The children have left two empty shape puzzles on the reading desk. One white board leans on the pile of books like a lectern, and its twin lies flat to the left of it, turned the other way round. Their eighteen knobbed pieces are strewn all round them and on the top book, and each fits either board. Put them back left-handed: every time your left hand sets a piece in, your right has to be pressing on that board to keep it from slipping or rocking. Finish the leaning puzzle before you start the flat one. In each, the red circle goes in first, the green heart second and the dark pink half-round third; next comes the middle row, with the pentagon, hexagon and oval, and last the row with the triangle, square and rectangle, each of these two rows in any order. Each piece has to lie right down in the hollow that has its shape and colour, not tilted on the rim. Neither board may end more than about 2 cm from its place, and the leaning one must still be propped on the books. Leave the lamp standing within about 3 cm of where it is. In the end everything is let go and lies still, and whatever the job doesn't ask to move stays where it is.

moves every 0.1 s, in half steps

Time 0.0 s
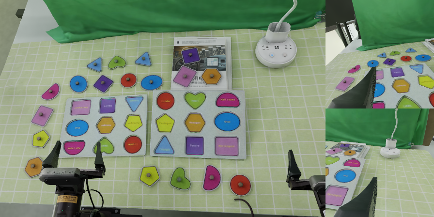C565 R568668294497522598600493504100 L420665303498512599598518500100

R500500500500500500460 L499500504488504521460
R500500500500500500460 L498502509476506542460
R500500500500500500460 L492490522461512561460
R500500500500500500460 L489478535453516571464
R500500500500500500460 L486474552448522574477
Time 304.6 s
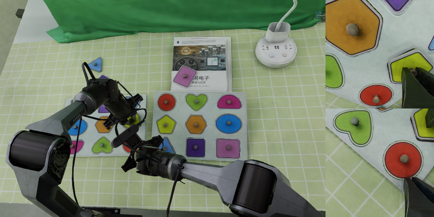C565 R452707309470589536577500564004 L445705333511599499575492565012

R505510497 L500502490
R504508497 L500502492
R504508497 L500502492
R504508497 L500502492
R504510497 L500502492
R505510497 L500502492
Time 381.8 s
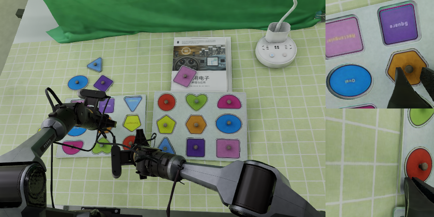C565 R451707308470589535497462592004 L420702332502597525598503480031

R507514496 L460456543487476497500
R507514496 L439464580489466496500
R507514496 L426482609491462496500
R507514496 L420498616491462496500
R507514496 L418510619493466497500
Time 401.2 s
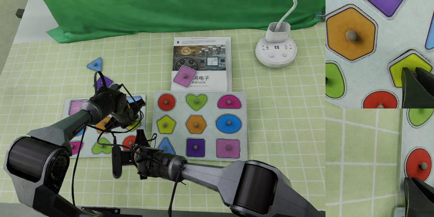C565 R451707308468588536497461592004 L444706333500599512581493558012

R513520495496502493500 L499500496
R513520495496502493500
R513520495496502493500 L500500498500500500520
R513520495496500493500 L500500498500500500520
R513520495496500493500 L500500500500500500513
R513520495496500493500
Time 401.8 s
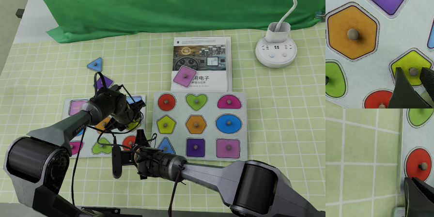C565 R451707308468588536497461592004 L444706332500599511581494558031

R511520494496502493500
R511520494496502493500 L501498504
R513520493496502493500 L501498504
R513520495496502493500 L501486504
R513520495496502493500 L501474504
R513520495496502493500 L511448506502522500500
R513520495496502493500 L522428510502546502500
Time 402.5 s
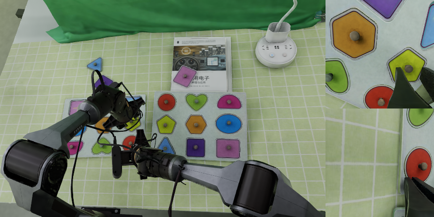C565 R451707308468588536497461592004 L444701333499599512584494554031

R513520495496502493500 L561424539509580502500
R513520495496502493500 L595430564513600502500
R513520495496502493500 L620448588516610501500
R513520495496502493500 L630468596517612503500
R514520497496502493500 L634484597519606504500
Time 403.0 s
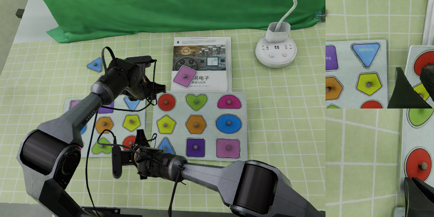C565 R451707308468588536497461592004 L464689349509597521599494488031

R514520497496502493500 L636492597522602506500
R513520495496500493500 L635500601527582503500
R513520495496500493500 L634504605530566498500
R513520495496500493500 L599522578520540496500
R511520494496502493500 L567538548509522496500
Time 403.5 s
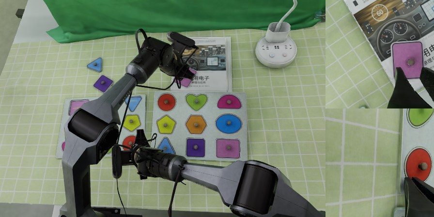C565 R451707308468588536497461592004 L488690369519593530581502441031

R511520494496502493500 L533532522503508495500
R513520493496502493500 L518518511
R513520495496502493500 L512504508
R514520497496502493500 L509500506
R513520495496502493500 L509502504
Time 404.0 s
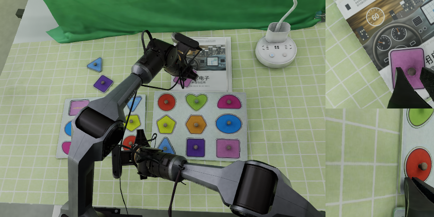C565 R451707308468588536497461592004 L491693370521593530580501440031

R513520495496502493500 L509502504
R513520495496500493500 L507502503
R513520495496502493500 L505502503
R513520495496502493500
R513520495496502493500
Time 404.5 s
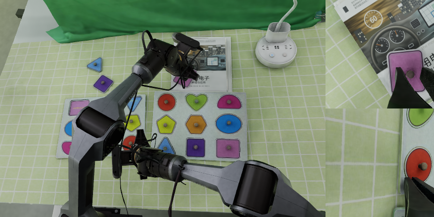C565 R451707308468588536497461592004 L492693371522593530580500440031

R513520495496500493500
R513520495496500493500
R513520495496500493500
R511520494496502493500
R511520494496502493500
R513520493496502493500 L498514492498500500495
R513520495496502493500 L499530486498500500495
R513520495496502493500 L499534486498500502493
R514520497496502493500 L500528488498500502493
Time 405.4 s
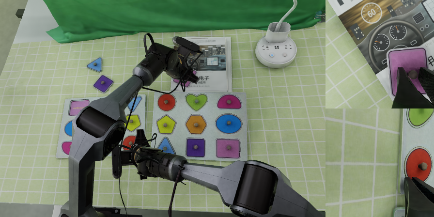C565 R451707308468588536497461592004 L492697370522593529580500440024

R513520495496502493500 L501514494500500500493
R513520495496502493500 L499508494500500500493
R513520495496500493500 L497508495498500502493
R513520495496502493500 L496508493496500503493
R513520495496500493500 L496508493496500503494
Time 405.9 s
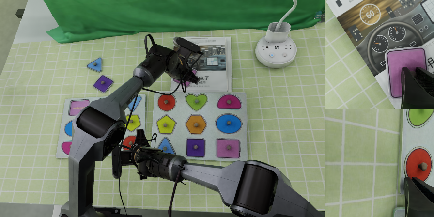C565 R451707308468588536497461592004 L492697370523592531580500440014

R513520495496502493500 L496508493496500503495
R513520495496500493500 L496508493496500503495
R511520494496502493500 L496508493496500503495
R513520493496500493500 L497496496498500502506
R513520495496502493500 L500484498
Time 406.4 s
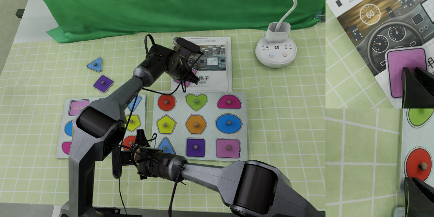C565 R451707308468588536497461592004 L492697370523593530580500440012

R513520495496502493500 L500464500
R513520495496502493500 L500446502
R513520495496500493500 L481444506499476496500
R513520495496500493500 L458448504495454495500
R513520495496500493500 L416458501491424494500
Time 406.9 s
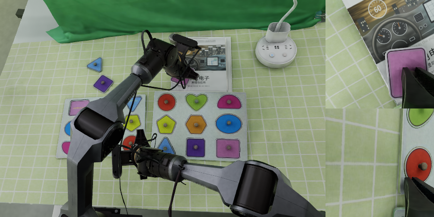C565 R451707308468588536497461592004 L489692368518594528587498451012

R511520494496502493500 L381470496489406494500
R511520494496502493500 L351486489491396496500
R513520493496502493500 L336494486493394495500
R513520495496502493500 L334498485497394496500
R513520495496502493500 L338500486501396496500
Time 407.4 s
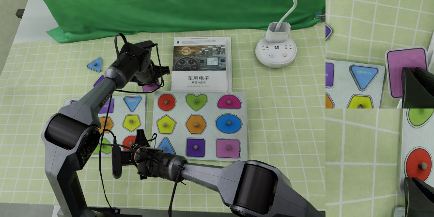C565 R451707308468588536497461592004 L459692362499597524598497520012

R514520497496502493500 L338502486505396495500
R513520495496502493500 L338504486507398496500
R513520495496502493500 L340506486510398498500
R513520495496500493500 L340508484512400500500
R513520495496500493500 L340510484512402500500
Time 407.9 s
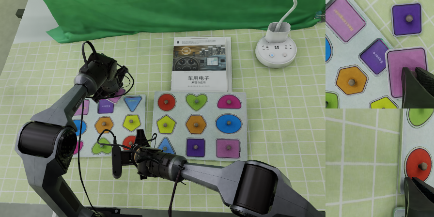C565 R451707308468588536497461592004 L430695357484597518566497575012

R513520495496500493500 L339512482515404501500
R511520494496502493500 L346514486515416501500
R513520493496502493500 L355516491515430503500
R513520495496502493500 L388520490511454502500
R513520495496502493500 L418526488507470503500
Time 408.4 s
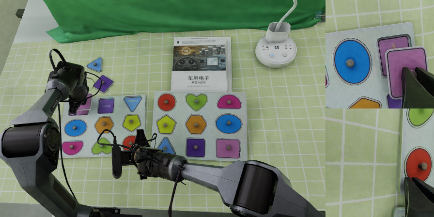C565 R451707308468588536497461592004 L399700352473596511514492599012

R513520495496502493500 L453522491502486502500
R513520495496500493500 L477512499502494502500
R513520495496500493500 L489502504
R513520495496500493500 L491498508
R511520494496502493500 L491498506
R513520493496502493500 L491498506
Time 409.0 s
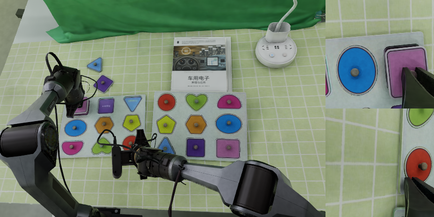C565 R451707308468588536497461592004 L396702350472596510510492599012

R513520495496502493500 L493500506
R513520495496502493500 L495500505
R513520495496500493500
R513520495496500493500
R513520495496500493500
R511520494496502493500
R511520494496502493500 L504508501
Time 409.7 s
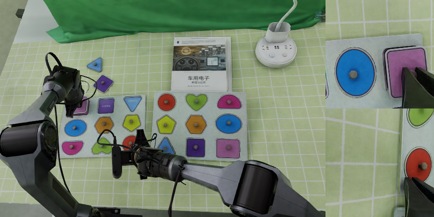C565 R451707308468588536497461592004 L395702351472595511510492599012

R513520495496502493500 L506514501
R513520495496502493500 L508520500
R513520495496502493500 L507522496498502500500
R513520495496500493500 L507516496
R513520495496502493500 L507510496
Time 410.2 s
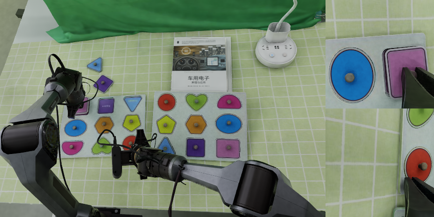C565 R451707308468588536497461592004 L395705351472595511509491599012

R513520495496500493500 L507504496
R513520495496502493500 L507502496
R513520495496500493500 L507502494
R511520494496502493500 L505502493
R511520494496500493500 L500502492
R513520493496502493500 L496500493
R513520495496502493500 L494500491
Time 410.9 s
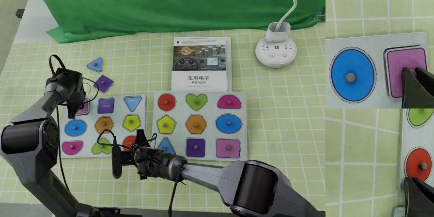C565 R451707308468588536497461592004 L395706351472595511510491599012

R513520495496502493500 L493500487
R513520495496502493500 L494500489
R513520495496502493500 L494500491
R513520495496502493500 L494500491
R513520495496502493500 L494500491
R513520495496502493500 L494500491
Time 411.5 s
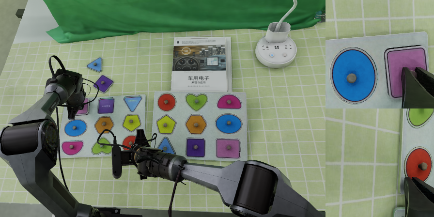C565 R451707308468588536497461592004 L395706350472595512511491599012

R513520495496502493500 L496500491
R513520495496502493500 L497500495
R513520495496502493500 L497500496
R511520496497500495500
R511518496497500495500
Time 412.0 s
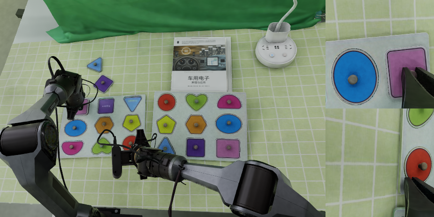C565 R451707308468588536497461592004 L395706350472595512511491599012

R513520495496502493500
R511520496496500493500
R511520496496500493500 L500500498500500500520
R511518496499500494500 L500500498500500500520
R511518496499502494500 L500498500500500500513
R511520494496502493500 L503496505
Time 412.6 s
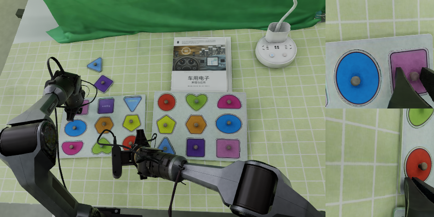C565 R451707308468588536497461592004 L394706349472595511510492599031

R511520496496502493500 L505496505
R514520497496500493500 L503496505
R511518496497500495500 L501496504
R511518496497500495500 L501484504
R511520496496500493500 L501472504
R511520496496500493500 L513464505491532498500
R511518496497500495500 L526464507480564494500
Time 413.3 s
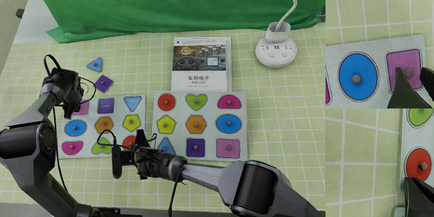C565 R451707308468588536497461592004 L394702350473596511519493598031

R511518496497502495500 L537472521476596495500
R511520496496502493500 L540480535478610494500
R511520496496500493500 L542488545485616495500
R511518494496500493500 L544496548487618495500
R511518496497500495500 L546506548491620496500
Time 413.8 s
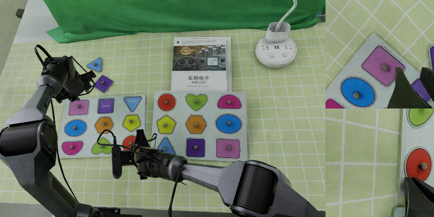C565 R451707308468588536497461592004 L402697358487598515581502558031

R511518496497502495500 L546508548495620495500
R511518494497502495500 L547510552501620496500
R511520496496502493500 L550510555505618497500
R511520496496500493500 L544514556510606500500
R511520496496500493500 L541516559515596501500
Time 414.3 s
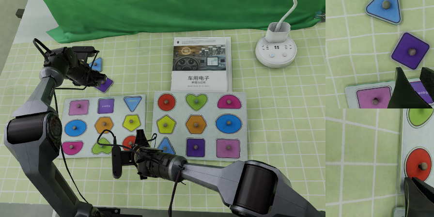C565 R451707308468588536497461592004 L412698368504598521598500480031

R511518494497500495500 L532528547511562502500
R511518496497502495500 L523538534506534501500
R511520496496502493500 L512532520504510499500
R511520494496500493500 L509520514
R511518494497500495500 L509508513
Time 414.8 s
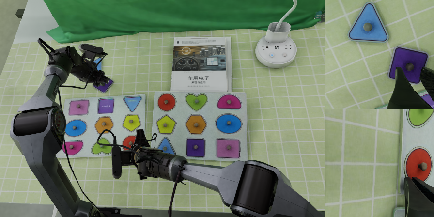C565 R451707308468588536497461592004 L414703373509597522592501461031

R511518496497500495500 L508506509
R511520496496502493500 L508506509
R511520496496502493500 L508506509
R511518496497502495500 L507504507
R511518496497500495500 L505502505
R511518496497500495500
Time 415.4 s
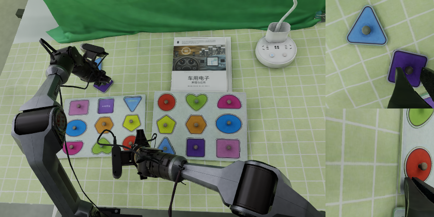C565 R451707308468588536497461592004 L415703374509597523592501461031

R511520494496500493500
R511520496496500493500
R511518496497502495500
R511518496497502495500 L503516493498500500495
R511520496496502493500 L504532489496500501495
R511520494496500493500 L503536487496500499493
R511520494496500493500 L502534487496500499493
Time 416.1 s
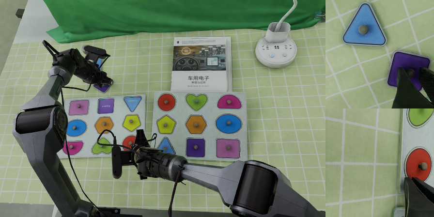C565 R451707308468588536497461592004 L415706374509597523592501461026

R511518496497500495500 L500522490498500500493
R511518496497502495500 L498512492498500500493
R511520496496502493500 L498510492498500500493
R511520494496500493500 L498510490496500501493
R511518496497500495500 L498510490496500501494
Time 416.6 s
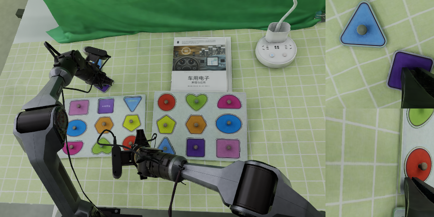C565 R451707308468588536497461592004 L416707374509597524592501461013

R511518496497500495500 L498510488496500499495
R511520496496502493500 L499496494498500500495
R511520496497502495500 L498484498498500500495
R511520494497502495500 L498470498498500500495
R511520494496500493500 L498454498500500500506
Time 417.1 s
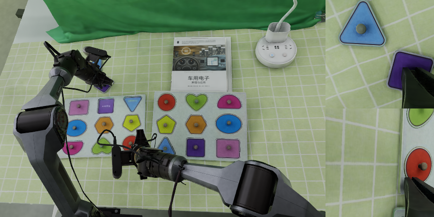C565 R451707308468588536497461592004 L416707373510597522592500460012

R511520494496500493500 L493440504508474498500
R511520496496502493500 L489428508513448495500
R511518496497502495500 L498440482518422488500
R511518496497502495500 L509456453521408483500
R511518496497500495500 L521482420517420482500
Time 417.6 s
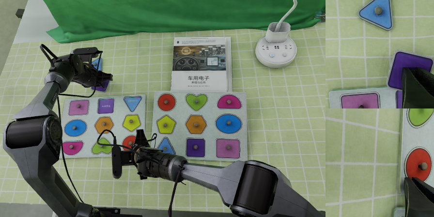C565 R451707308468588536497461592004 L417699367504595531600495501012

R511520496496502493500 L528498407515436483500
R511520496496500493500 L522516418506464491500
R511520494496500493500 L515526434499484496500
R511518496497500495500 L506514468
R511518496497502495500 L500500492
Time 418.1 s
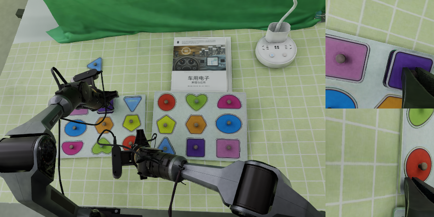C565 R451707308468588536497461592004 L421704351503595530597490522012

R511520496497502495500 L499488506506500501500
R511520494496502493500 L498484509506500501500
R511520494496500493500 L498486509506500501500
R511518496497500495500 L498486509506502501500
R511518496497500495500 L497488507
